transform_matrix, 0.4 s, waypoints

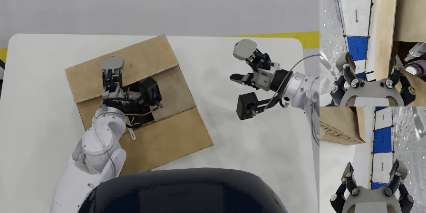R 583 -185 268, 55 80 -24, 33 6 94, 107. L 593 102 213, 92 -16 -36, -39 -18 -91, 107. Camera 247 17 1089, 27 -2 -96, -6 -100 0
right matrix: -0.768 0.328 0.551 0.583 0.598 0.056 0.800 -0.185 0.231 0.943 -0.240 0.268; gripper: 0.107
left matrix: -0.079 -0.385 0.919 0.593 -0.972 -0.177 -0.158 0.102 0.223 -0.906 -0.360 0.213; gripper: 0.107

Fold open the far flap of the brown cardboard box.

right matrix: -0.767 0.328 0.551 0.583 0.599 0.056 0.799 -0.185 0.231 0.943 -0.240 0.268
left matrix: -0.079 -0.386 0.919 0.621 -0.973 -0.170 -0.155 0.109 0.216 -0.907 -0.362 0.262
